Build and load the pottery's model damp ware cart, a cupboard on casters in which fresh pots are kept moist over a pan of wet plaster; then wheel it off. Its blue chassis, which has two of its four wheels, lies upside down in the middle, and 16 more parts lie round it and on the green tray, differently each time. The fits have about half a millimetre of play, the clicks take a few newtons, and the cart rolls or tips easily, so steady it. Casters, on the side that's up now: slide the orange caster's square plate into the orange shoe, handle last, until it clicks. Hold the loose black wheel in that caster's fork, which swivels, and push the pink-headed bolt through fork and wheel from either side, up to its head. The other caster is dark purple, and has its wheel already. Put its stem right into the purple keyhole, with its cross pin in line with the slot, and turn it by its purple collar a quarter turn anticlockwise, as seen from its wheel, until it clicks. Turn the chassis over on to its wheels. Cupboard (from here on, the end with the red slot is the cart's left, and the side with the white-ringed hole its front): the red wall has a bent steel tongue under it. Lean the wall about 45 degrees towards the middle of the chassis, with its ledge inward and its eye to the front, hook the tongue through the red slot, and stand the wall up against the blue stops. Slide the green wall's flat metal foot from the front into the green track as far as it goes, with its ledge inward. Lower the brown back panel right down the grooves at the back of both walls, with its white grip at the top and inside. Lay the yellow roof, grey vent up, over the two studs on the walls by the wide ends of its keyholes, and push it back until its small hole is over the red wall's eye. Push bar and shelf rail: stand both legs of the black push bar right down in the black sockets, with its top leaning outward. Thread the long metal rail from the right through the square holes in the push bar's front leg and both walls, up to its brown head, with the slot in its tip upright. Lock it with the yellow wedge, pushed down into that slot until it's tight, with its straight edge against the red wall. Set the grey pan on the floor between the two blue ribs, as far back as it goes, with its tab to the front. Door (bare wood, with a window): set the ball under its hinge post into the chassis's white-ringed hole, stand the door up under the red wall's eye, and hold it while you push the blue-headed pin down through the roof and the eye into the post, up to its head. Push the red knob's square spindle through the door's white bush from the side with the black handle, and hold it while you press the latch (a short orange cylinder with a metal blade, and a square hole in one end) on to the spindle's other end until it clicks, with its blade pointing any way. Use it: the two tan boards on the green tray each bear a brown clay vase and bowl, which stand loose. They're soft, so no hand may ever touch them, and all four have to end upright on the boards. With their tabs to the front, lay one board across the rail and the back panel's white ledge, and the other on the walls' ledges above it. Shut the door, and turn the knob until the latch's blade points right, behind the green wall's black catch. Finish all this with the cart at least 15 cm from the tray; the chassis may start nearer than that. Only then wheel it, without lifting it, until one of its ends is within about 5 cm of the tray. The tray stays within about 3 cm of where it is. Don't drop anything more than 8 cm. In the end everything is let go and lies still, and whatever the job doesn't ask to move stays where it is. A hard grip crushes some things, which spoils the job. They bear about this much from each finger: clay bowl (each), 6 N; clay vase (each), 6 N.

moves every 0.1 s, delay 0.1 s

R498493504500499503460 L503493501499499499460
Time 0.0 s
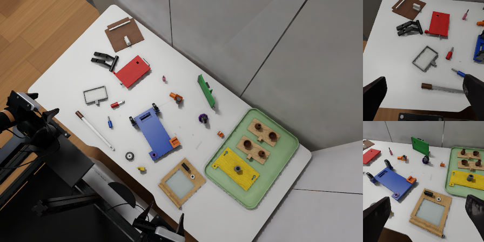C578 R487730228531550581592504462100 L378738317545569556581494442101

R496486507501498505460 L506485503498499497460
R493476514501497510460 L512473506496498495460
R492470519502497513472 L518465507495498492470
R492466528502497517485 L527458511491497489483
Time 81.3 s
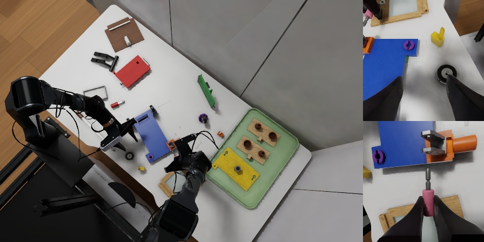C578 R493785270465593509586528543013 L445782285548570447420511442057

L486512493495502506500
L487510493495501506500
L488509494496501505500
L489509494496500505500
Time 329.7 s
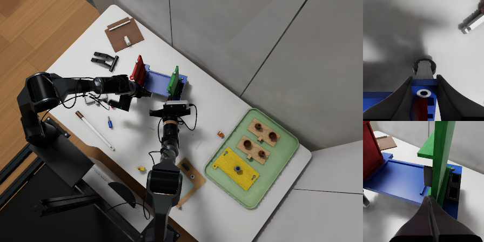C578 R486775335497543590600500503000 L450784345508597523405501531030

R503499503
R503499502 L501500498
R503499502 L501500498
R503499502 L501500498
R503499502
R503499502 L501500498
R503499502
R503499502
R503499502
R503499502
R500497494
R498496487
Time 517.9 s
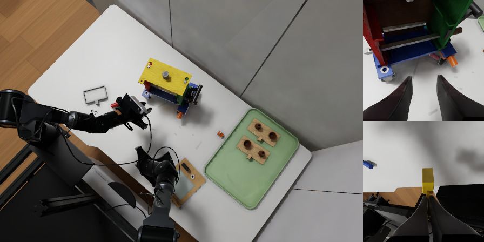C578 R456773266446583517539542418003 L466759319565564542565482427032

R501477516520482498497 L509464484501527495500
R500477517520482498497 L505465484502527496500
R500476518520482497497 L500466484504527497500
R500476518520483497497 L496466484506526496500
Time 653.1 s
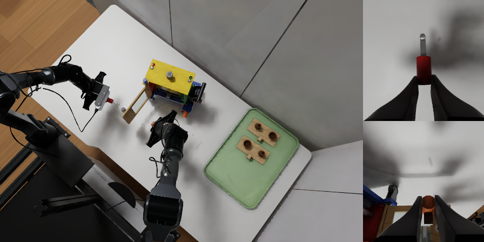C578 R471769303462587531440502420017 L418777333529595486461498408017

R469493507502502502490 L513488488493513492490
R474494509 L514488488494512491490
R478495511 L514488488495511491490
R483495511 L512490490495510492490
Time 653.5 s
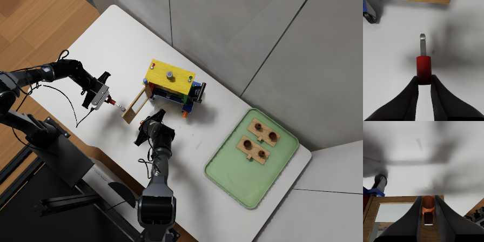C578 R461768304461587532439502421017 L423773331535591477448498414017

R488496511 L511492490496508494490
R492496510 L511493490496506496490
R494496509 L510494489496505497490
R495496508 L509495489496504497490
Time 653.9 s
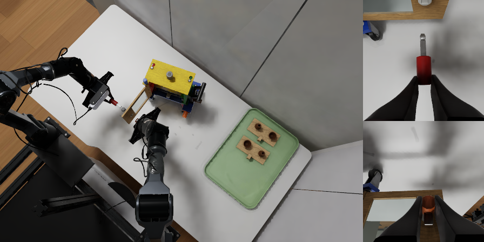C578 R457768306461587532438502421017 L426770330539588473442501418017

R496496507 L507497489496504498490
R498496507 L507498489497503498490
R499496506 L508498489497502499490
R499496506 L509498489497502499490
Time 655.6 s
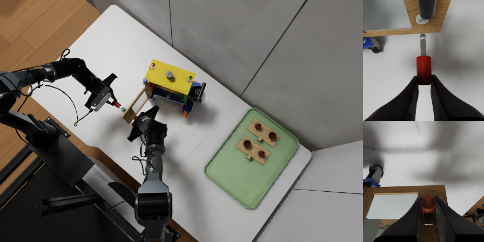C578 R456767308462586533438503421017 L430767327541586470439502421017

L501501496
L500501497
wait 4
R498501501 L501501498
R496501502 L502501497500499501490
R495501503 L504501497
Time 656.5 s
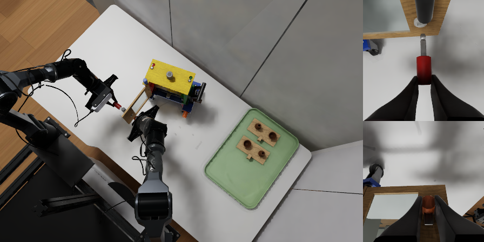C578 R456767308462586533438503422017 L430768325541586469439500421017

R494501503 L504500498
R494501504 L504501499
R494501504 L505501500501498500490
R495501504 L505501501
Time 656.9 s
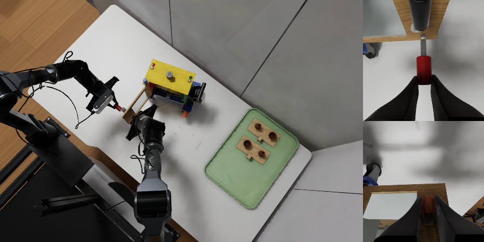C578 R454768309461586533438502421017 L431768323540586468439498421017

R496501503 L505501502
R498500502 L504501504
L503501504
L502500505
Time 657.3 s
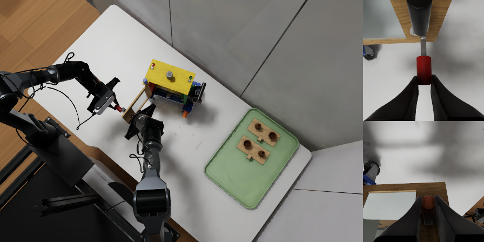C578 R453768310461586533438502421017 L432768322539586467439498421017

L502500505502498499490
L502500505
L502500505
L502500504
L501500504
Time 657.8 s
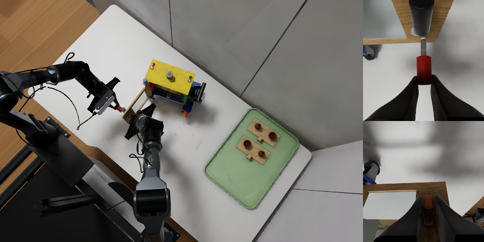C578 R452768310461586533438502421017 L432768323540586468440498420017

L501500504
L501500503
L501500503
L501500503
L501500503
L501500502
L500500502
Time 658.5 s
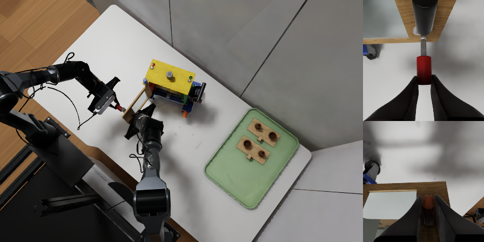C578 R452768310462586533438502421017 L432768323540586469440499420017

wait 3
R499500500 L500500501
L501499502
R499499501 L501499502
R499499501 L501499502
L501499502
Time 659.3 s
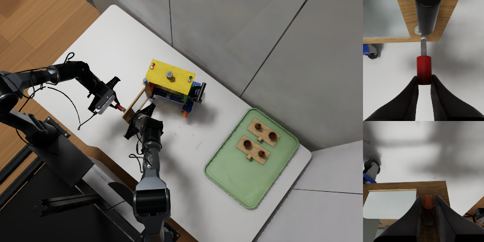C578 R452768310462586533438503421017 L432768323540586469440499420017

L501499502
hold
hold
hold
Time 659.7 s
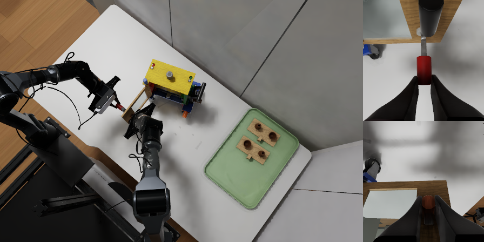C578 R452768311462586533438503422017 L433768324541586470441500420017

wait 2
L500500499
L502500498
L503500498
L503500497
L503500496
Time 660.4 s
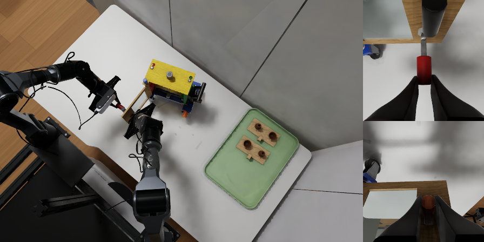C578 R452768311462586533438503422017 L433768324541586470441499419017

L504501496
L504501497
L505500497
L505500497
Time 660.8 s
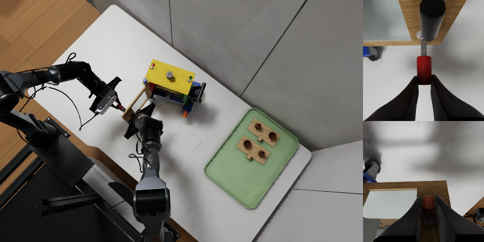C578 R452768311462586533438503422017 L434768323540586469441499419017

L506500496
L506500496
L506500496
L506500496
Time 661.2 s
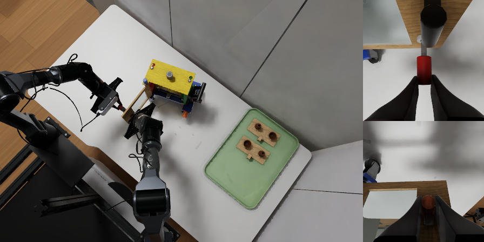C578 R452768311462586533438503422017 L435768322540586469441499419017

L506500496
L504500497
L503500498
L502500498
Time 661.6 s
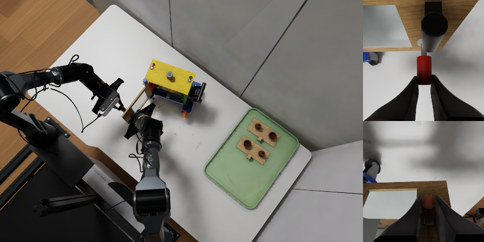C578 R452768311462586533438503421017 L436768322540586469441499419017

L502500498
L502500498
L502500498
L502500498
L502500498
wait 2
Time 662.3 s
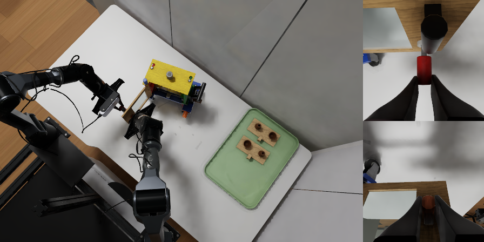C578 R452768310462586533438503421017 L437768321540586470440500420017

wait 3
L501500499
L502500498
L503500497
L504500496
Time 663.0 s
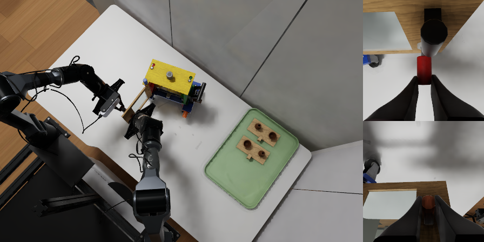C578 R452768310462586533438503421017 L437768321541586470441500419017

L505500496
L505500496
L505499496
L505499496
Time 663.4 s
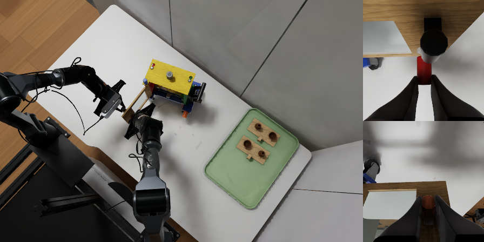C578 R452768310462586533438503421017 L438768320541586470441500419017

R496497502501500501490 L506498494
R491494503502499502490 L507496492499502499490
R487491505503499502490 L509495491499502498490
R483489506504499502490 L510493490498502497490
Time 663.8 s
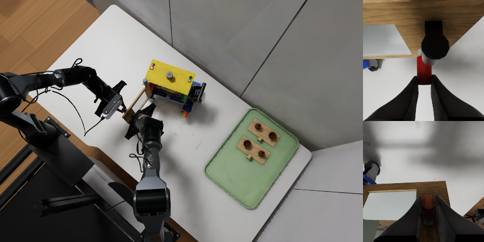C578 R453768310462587532439502421017 L439768319540587470441500419017

R484489506503499503490 L509493491498502498490
R485490505503499502490 L507494492498501498490
R489492504503500502490 L505495494
R491494504502500502490 L504496495498501499490
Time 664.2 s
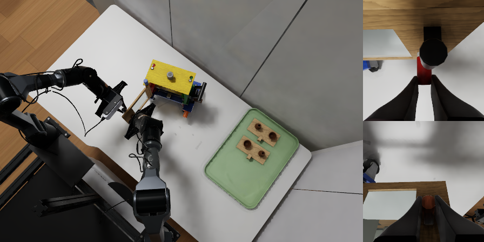C578 R452768310462587532439502421017 L440768319541586470440500420017

R494495503 L503497497
R494495503 L503497497
R496496502501500501490 L502498498499500499490
R498498501 L500499499
R500499500500501501490 L499500500499500500490
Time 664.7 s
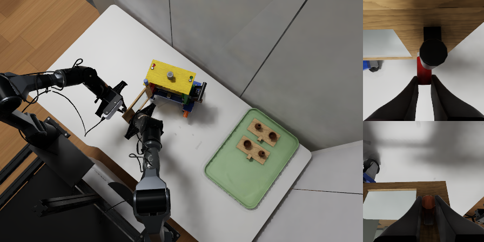C578 R452768310462587532439502421017 L440768319541586470441500420017

R500500500
hold
hold
hold
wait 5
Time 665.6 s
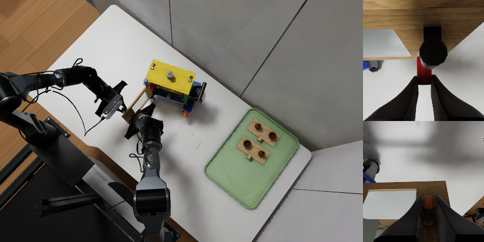C578 R452768310461586533438502421017 L440768319541586470440500420017

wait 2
R502500499 L499500500
R503501499499501499490 L499500501
R503502498 L498501501
R504502498 L497501501
R504502498 L498501500
R504502498 L498501500
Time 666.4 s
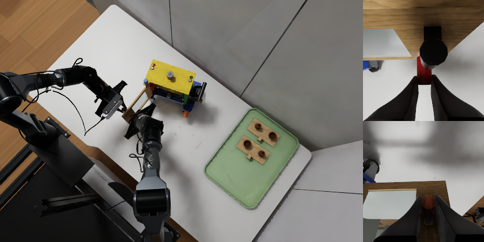C578 R452768310461586533438502422017 L440768319541586470440500420017

R504502498 L498501500
R504502498 L498501500
R503502498 L497501500
R502502498 L498501500
R501502498 L498501500
R501502498 L497501500
R501502498 L497501500
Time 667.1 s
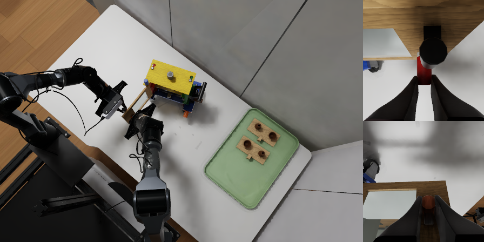C578 R452768310461586533438502422017 L440768319541586469440500420017

R501502499 L497501500
R500502499 L497501500
R500502499 L497501500
R500502499 L497501500
R501502499 L497501500
R501502499 L498501500
L498501500
L498501500
L498501501
L498501501
L498501501
L498501501
L498501500
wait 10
R500499500
R499499501 L500500500
R498498501 L501499500
R497497502
R497498502500500501514 L501499499501500501514
R498498502500500501514 L501499500501500501514
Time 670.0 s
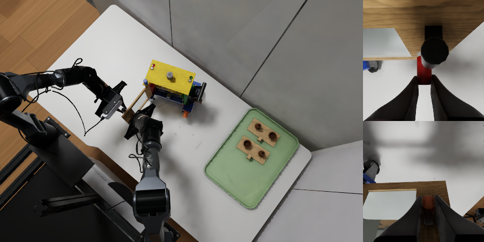C578 R452768310462586533438502422017 L439768319541586469441500419018

R498498502500500501511 L501499499501500501511
R494496501 L503498500
R492495501 L505497500
R491495501 L505496500501502498500
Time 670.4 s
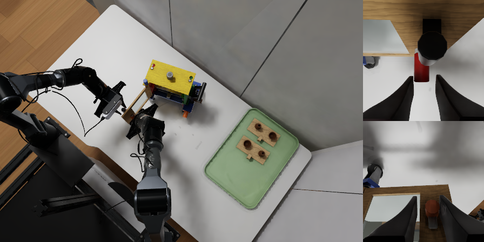C578 R454769310463587532437502423029 L438769319539587470442498418029

R491495501 L505496500501502498500
R491494501 L506496500501502498500
R491494501 L506496500501502498500
R491495501 L506496500502502498500
R491495501 L506496500502502498500
R491494501 L506496500501502498500
R491494501 L506496500501502498500
R491494501 L506496500502502498500
R492495501 L506496500502502498500
R491495501 L506496500501502498500
R493495501 L506496500501502497500
R493495501 L506496500502502497500
R493495502 L506496500502503498500
R493495501 L506496500501502498500
R493495501 L507496501501502497500
R493495502 L507496501502502497500
R493495502 L507496500502503497500
R493495502 L507496500501502497500
R493495502 L507496500501502497500
R493495502 L507496500502502498500
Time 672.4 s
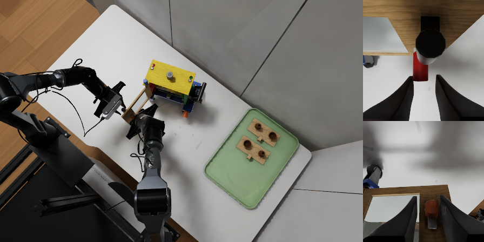C578 R454769310463587532437501423029 L438769319539587470442497418029

R493496501 L507496500501502498500
R495497500 L507496500501502497500
R497498500 L507495501502502497500
R498498501 L507496500502502498500
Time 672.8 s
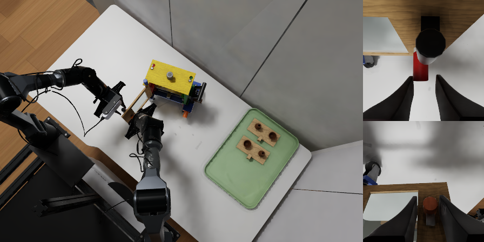C578 R453768310462587532437502422029 L438769319539587470442497418029

R498498501 L507496500501502498500
R501491498 L501492505501502498500
R504485495 L494488509
R505474492503496498500 L487482516501499498500
R504465490506492496500 L484477522502497497500
R500468492509489494500 L483473526502493496500
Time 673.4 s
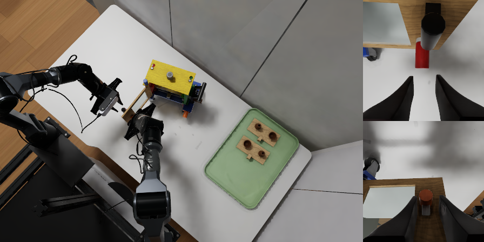C578 R453764309461586532440502420029 L434766322540587470445497417029

R496474495511486493500 L483471528501489496500
R495483498509488494500 L488475523501490496500
R492488499509487493500 L490475525501488496477
R491490500509487492500 L491474529502487496477
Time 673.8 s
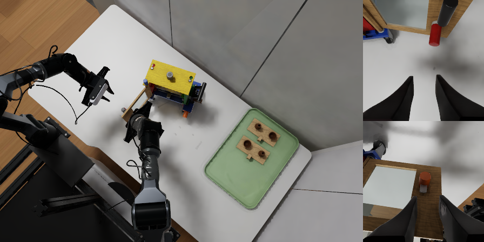C578 R452756308462586535449512415029 L428760330545586475455498411029

R491491501509487493500 L492474530502487496488
R492491504510487492500 L494474535502487496500
R492492508512487491500 L495476538502486496500
R492492509512488491500 L496478538502487496500
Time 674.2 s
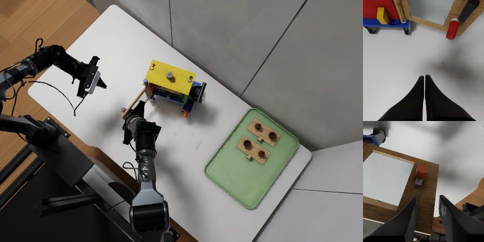C578 R449755307463586535464522409029 L423753340551584484473498404003

R491492511513488490500 L497479540503487496500
R489492512513487490500 L498480542503487497500
R491493511511489491500 L501484535502490497500
R490495513512488490500 L501487532501491498500
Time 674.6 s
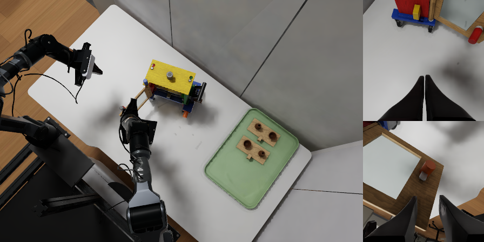C578 R446754309466585540480535408029 L420748352555583494490500401003

R489497514512486488500 L501488532501492498500
R488498516513484486500 L502489530502493498500
R487497517514483485500 L502490526502494498500
R488497517514483485500 L504492517502497498500
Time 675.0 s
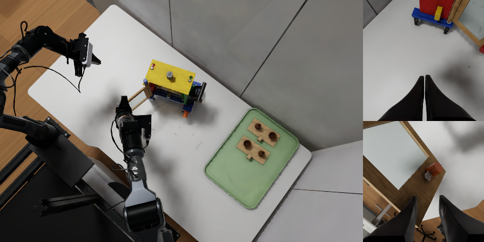C578 R442753312470585544499546411029 L419745360556583499501499400003

R488497518514483485500 L505494511
R488496518514483484500 L506495507
R488496519514483484500 L506495506503501499500
R489495518513484484500 L506495506503501499500
